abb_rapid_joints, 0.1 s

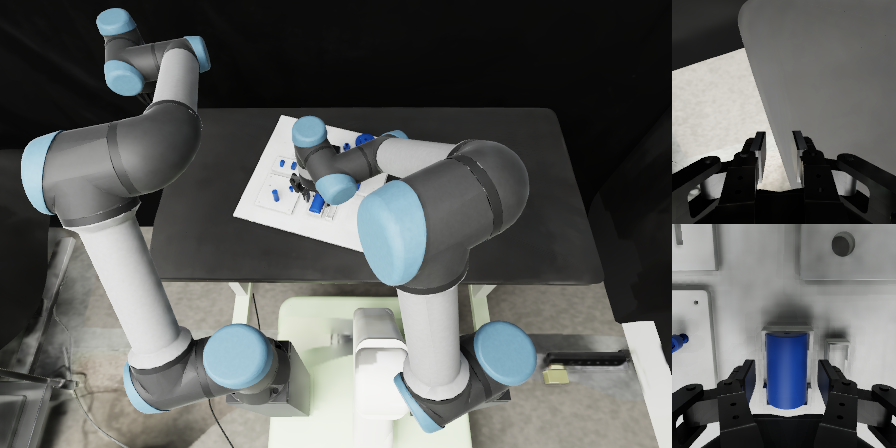R joints -154 -65 110 -135 -90 44, 443 118 45, 1 0 -100, -31 -95 0, 47. L joints -167 -51 70 -109 -90 31, 690 553 135, 1 1 -100, -30 -95 -1, 21. Camera -144 47 1025, 46 2 -89, -1 -100 -2
T_ROB_R: MoveAbsJ [-153.6,-65.3,109.6,-134.6,-90.1,44.1], vmax, fine, tool0;
T_ROB_R: g_MoveTo 47.2;
T_ROB_L: MoveAbsJ [-166.5,-50.6,69.9,-109.5,-89.8,31.1], vmax, fine, tool0;
T_ROB_L: g_MoveTo 20.6;

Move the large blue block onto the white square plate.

T_ROB_R: MoveAbsJ [-153.6,-64.8,109.7,-135.1,-90.1,44.1], vmax, fine, tool0;
T_ROB_R: g_MoveTo 47.3;
